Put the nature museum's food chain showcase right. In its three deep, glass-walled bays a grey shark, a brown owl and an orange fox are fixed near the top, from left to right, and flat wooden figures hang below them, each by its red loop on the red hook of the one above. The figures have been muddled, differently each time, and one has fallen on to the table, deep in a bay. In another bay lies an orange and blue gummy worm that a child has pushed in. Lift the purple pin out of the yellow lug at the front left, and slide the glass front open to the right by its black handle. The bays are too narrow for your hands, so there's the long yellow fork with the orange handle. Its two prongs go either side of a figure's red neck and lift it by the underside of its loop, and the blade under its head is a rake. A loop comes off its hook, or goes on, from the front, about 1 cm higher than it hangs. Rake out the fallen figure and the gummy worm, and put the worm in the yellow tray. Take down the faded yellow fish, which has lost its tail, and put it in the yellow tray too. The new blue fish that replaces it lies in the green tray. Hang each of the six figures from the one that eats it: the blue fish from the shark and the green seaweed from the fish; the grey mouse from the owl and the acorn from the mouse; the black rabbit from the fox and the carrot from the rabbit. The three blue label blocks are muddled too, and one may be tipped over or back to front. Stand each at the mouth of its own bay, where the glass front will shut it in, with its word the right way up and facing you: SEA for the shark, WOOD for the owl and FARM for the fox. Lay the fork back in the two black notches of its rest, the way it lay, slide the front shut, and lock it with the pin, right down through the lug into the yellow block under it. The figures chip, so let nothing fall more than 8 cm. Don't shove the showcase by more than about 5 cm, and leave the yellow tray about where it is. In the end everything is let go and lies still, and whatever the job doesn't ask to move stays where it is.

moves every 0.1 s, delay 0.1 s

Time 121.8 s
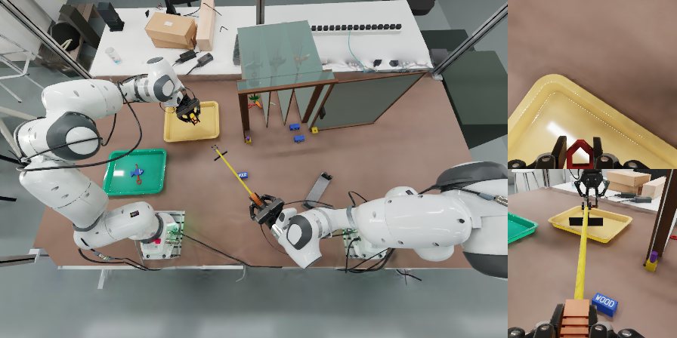C572 R493715287444546568577500563022e610600255 L412737395518597481422502438025e366616307

L480523517517500515490
L484528512513500512490
L489535505508500507490
L493542502505500504490
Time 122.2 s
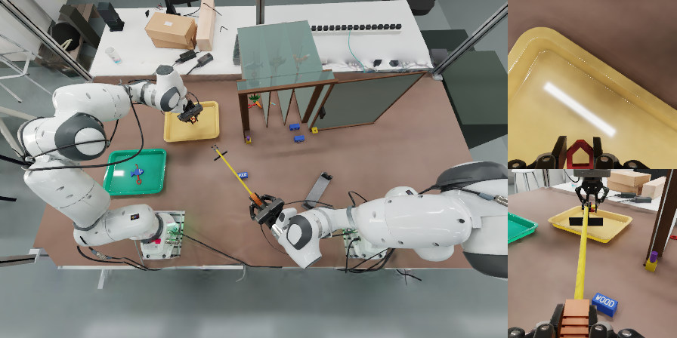C572 R493715287444546568577500563022e610600255 L407745400503600497422500438025e370616307

L498535501503500501490
R504500501 L500536502
R507499502500501500490 L501536503
R517498505500504500490 L500532503
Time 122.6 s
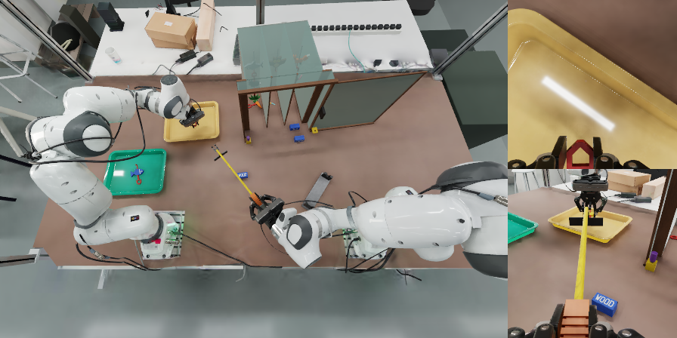C572 R494716287444546568577500563022e611600255 L405755400501600499422500438025e370619311

R526496509500507500490 L501528503
R538494512500510500490 L502518504
R547493514499512500490 L502510505
R544493511499511500490 L502504506
